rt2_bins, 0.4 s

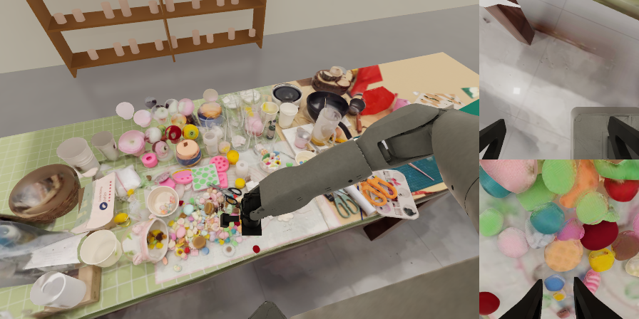R 383 -240 15, 1 0 -100, 77 -64 1, 27. L 327 330 21, 43 0 -90, 0 -100 0, 89. Base. Head -40 54. Camera 182 5 861, 44 -40 -80, -65 -76 2

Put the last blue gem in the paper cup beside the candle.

0 127 129 126 128 129 128 199 128 128 128 128 128 128 3 128 128 128 128 128
